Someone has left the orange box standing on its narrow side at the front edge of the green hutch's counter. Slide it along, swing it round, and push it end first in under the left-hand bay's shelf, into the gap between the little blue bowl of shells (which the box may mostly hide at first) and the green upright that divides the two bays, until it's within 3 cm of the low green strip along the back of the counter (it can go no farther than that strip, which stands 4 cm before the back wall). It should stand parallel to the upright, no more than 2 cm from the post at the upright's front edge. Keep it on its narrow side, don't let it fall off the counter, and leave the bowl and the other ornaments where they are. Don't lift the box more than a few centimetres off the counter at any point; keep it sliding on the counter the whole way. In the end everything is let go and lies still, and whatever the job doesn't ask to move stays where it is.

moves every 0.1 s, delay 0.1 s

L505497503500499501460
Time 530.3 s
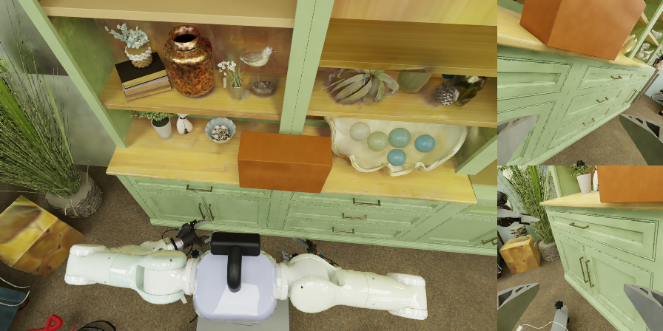C558 R539817345424525560565519573079e609722281 L456813367582520554557459428078e370727304

L509493506501498502460
L520483514502497505460
L527477521503495507460
L538465528505494508467
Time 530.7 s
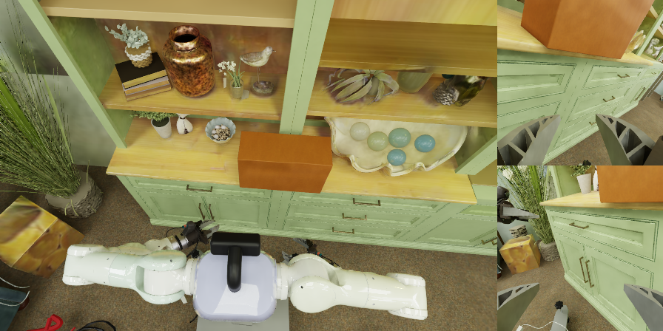C558 R539817345424525560565519573079e609722281 L461810371578524557562464431024e370725304

L544463531505493510485
L548457535506492510500
L550457536506492510500
L551456537507493509500
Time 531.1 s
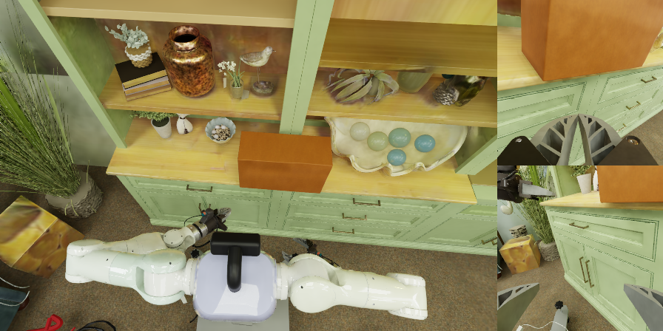C558 R539817345424525560565519573079e609722281 L477798384565533568576480438000e371726308

L552457537507494508500
L545464534505495507500
L539469531504496506500
L527479523503497504500
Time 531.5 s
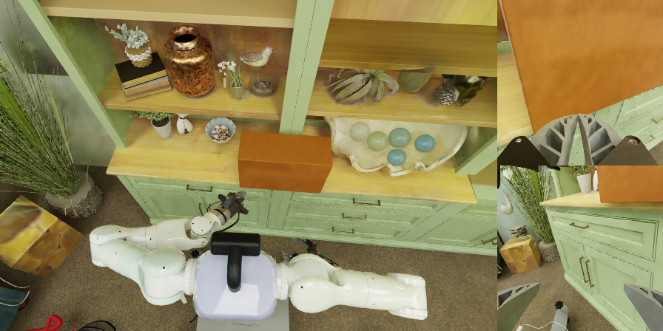C558 R539817345424525560565519573079e609722281 L494785398552537577584496445000e380737322

L518485516503499501500
L508495507
L502498503
hold
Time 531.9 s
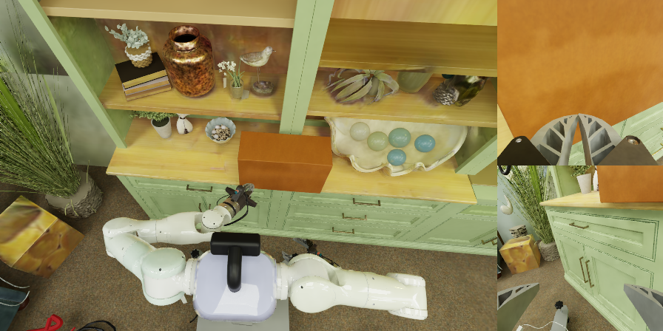C558 R539817345424525560565519573079e609722281 L500781403550536579585500447000e386740330

hold
hold
R498500501500500500460 L499499505
R497499502500500500460 L498499509
R493497505500501499460 L497499518
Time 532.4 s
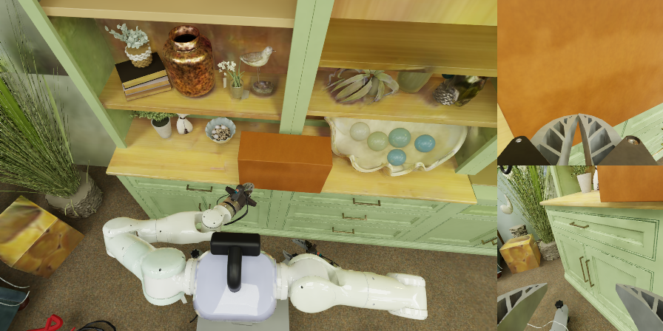C558 R539817345424526560565520573054e609722281 L500781404550536579585500447000e386740330

R490496507501502499460 L495500526
R486495508501502499469 L493499526
R484495509500502499488 L494499522
R480493511501503499500 L492499516
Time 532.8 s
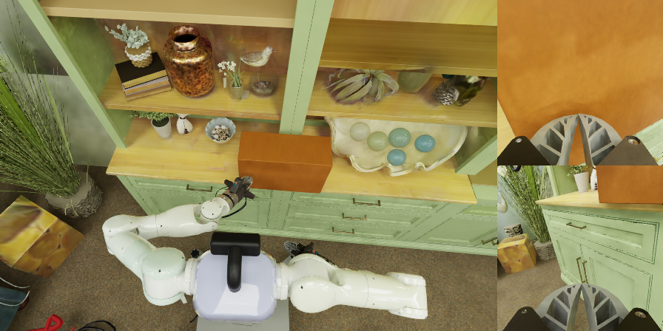C558 R535816348427527562568518571000e609722281 L498781413550536579585500447000e386739331

R479492514501503498500 L488498513
R477491515501503498500 L481499518500501500500
R477490516502504498500 L477499524500502500500
R474489517501504498500 L474498532501502501500
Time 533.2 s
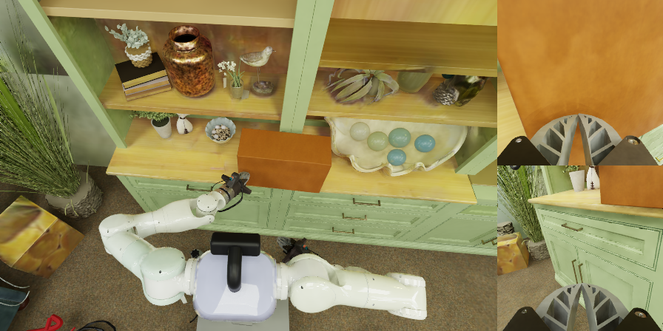C558 R527814354431530566572515568000e609723281 L494781419552536577583499445000e385736331

R472489518501504498500 L475498535501502501500
R472487520502504498500 L478498538501502500500
R473488520502504498500 L482498539500502500500
R474486521502504498500 L488497540500502500500
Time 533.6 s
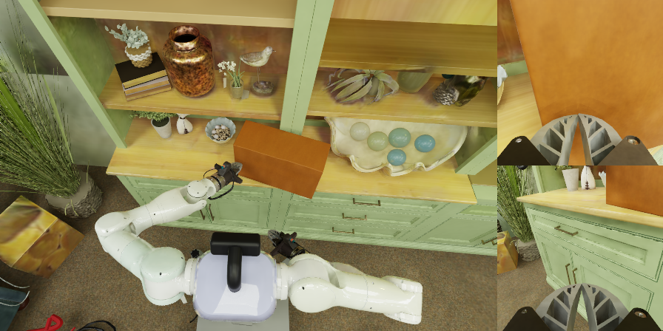C558 R517811361436532570576511564000e607728279 L486781433555536575581500441000e384733332

R474486521502504498500 L493496540501503500500
R475486522502504498500e488528489 L498496540501504500500
R476486523501505498500e486531490 L501497540501504500500
R479486523501505499500 L505496540501503499500
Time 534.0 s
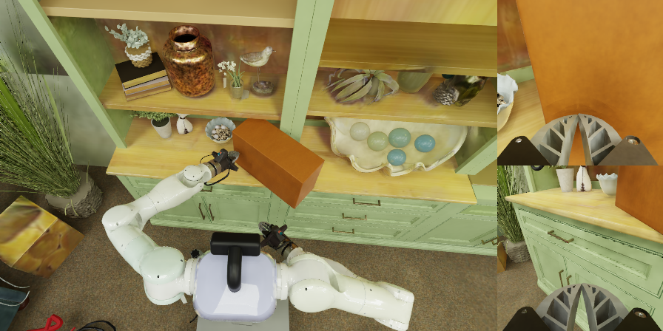C558 R507808370442535574580506560000e603738276 L483781449559537572578500437000e389733339

R479486521502504499500 L508497539501504499500
R482488520502503498500 L511496539501504500500
R483487519501503499500 L512497539500504500500
R488488519501503499500 L515498536500505500500
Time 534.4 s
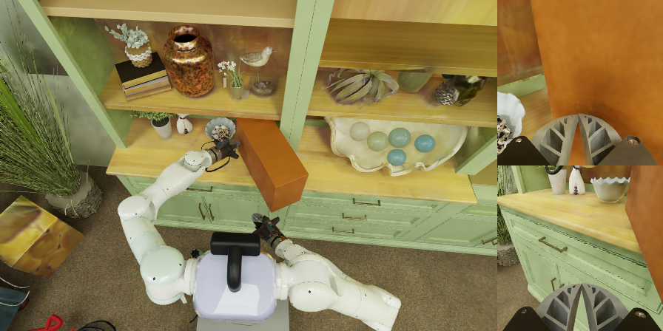C558 R500804378448536577583503555000e597749275 L485781465562536570575500433000e401733348

R490489518501503499500 L516498535501504500500
R493491515501502499500 L516498529501504500500
R495491512501502499500 L517498523500504500500
R498494509 L514499516
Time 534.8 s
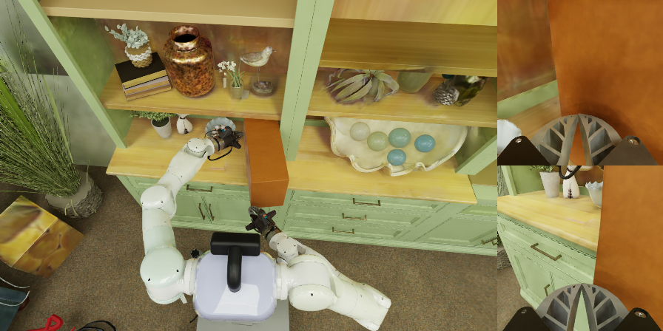C558 R498800385451536579585501552000e593755277 L489781478566536566571500430000e418732357

R498495506 L513498510
R499498503 L506499503
L501499500
hold
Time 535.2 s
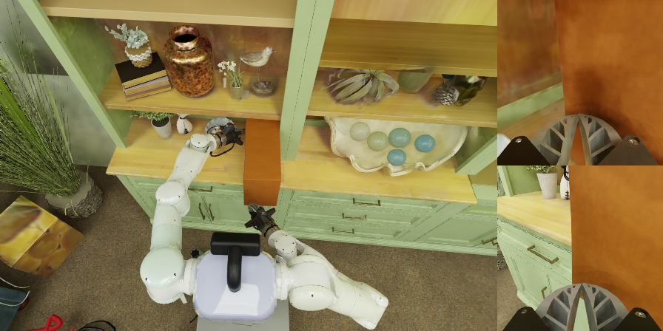C558 R497799387452536580586500551000e592756278 L491781482566536566570500429000e429731360

hold
hold
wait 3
R503500501 L495500497
R505500502 L490500495
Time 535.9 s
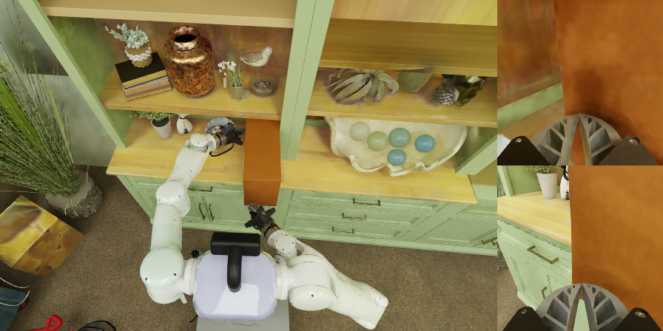C558 R497799387452536580586500551000e592756278 L491780482567536565570500428000e428731359

R507500507 L478501485500498500500
R506501512 L470502477500497500500
R504500521 L464501467499497500514
R501500526 L463500463499496500513
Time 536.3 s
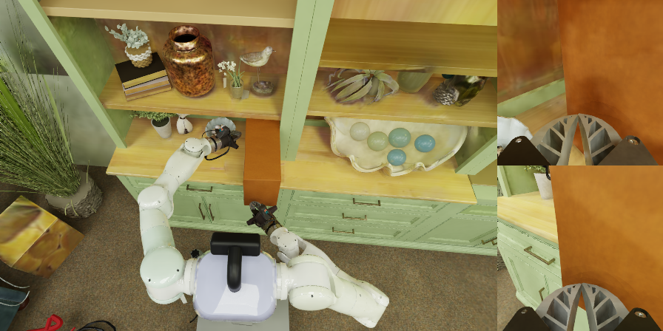C558 R499799391452536580586500551000e592757280 L484780475566536566571501429002e411731354

R499498534 L466498459500496499540
R496498539 L466499457499496500540
R496498542 L468499456499497500540
R496499540 L469498457500496500534
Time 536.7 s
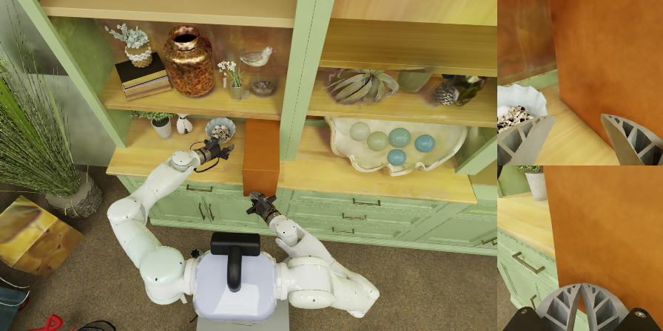C558 R498799404452537580586500551000e588762288 L472779459563536569574500432050e390730341

R499499535 L470499457500496500521
R501499530 L472499455499497500509
R502500521 L472499456499496500500
R501501513 L473500455499496500500
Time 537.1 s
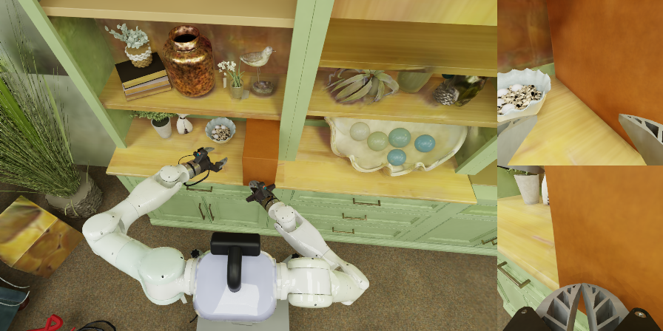C558 R499799418452536580586500551000e583765296 L461777442560535571576500435077e377725325

R500501501 L475501458499496500500
R499501492 L476501462499496501500
R501499475500500500540 L483501473
R504497463500500500540 L488501482
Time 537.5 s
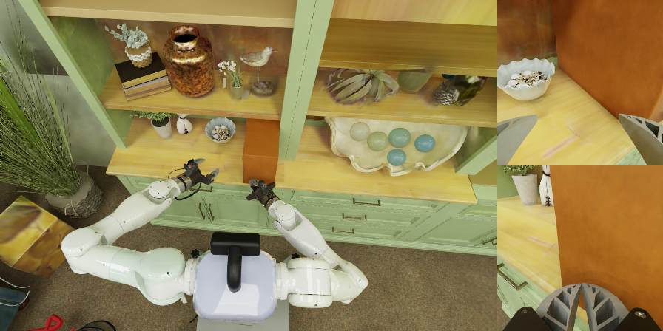C558 R499799417452536580586500551006e583765296 L453777426557536574579500439077e370719312

R507494459500500500540 L494501492
R508491459500500500540 L497502497
R507491467500500500533
R506492475500500500517
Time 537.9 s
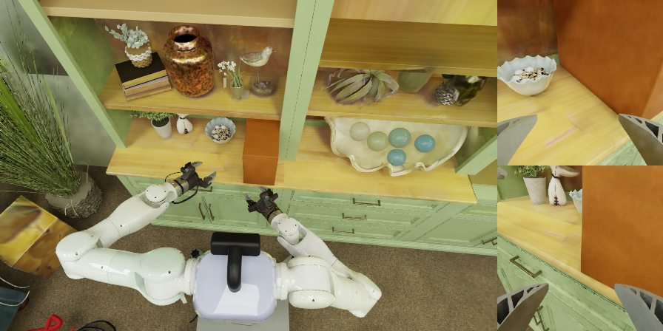C558 R501796402452536580586500551068e590760286 L451777423557536574579500439077e369717308

R505495485
R503497490
R502499495
R501500498
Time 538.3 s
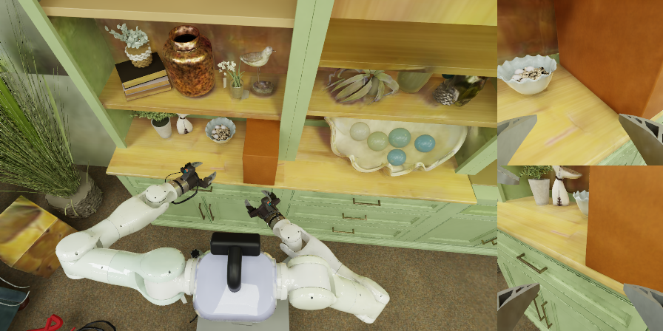C558 R502794396452536580586500551078e593756282 L450777423557536574579500439077e369717308

hold
hold
hold
hold
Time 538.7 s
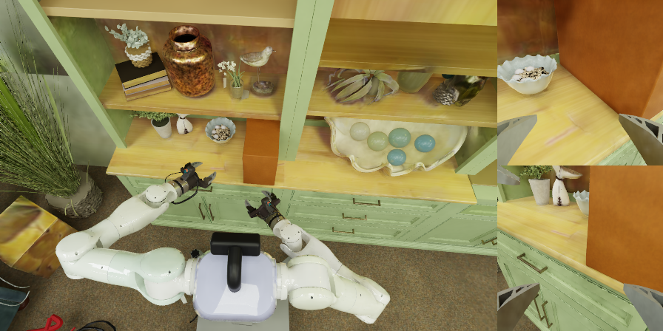C558 R502794396452536580586500551078e593755282 L450777423557536574579500439077e369717308

hold
hold
hold
hold
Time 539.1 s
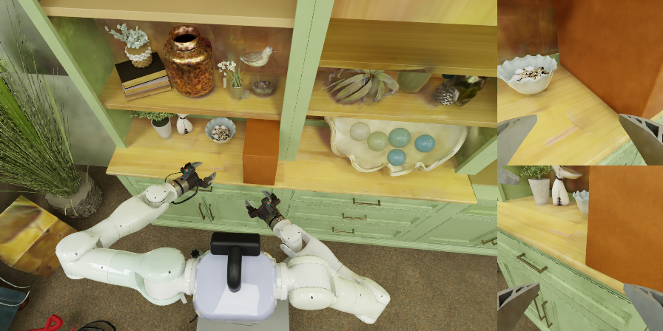C558 R502794396452536580586500551078e593755282 L450777423557536574579500439077e369717308

hold
hold
hold
hold
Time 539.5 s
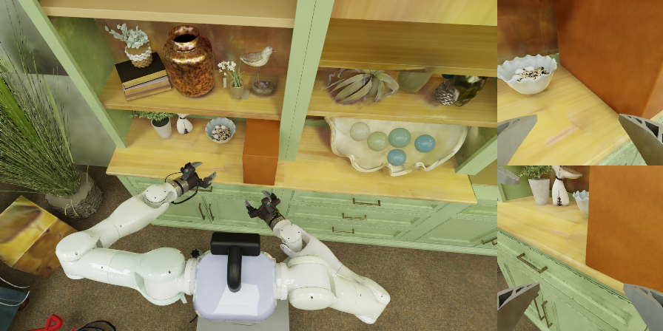C558 R502794396452536580586500551078e593755282 L450777423557536574579500439077e369717308

done
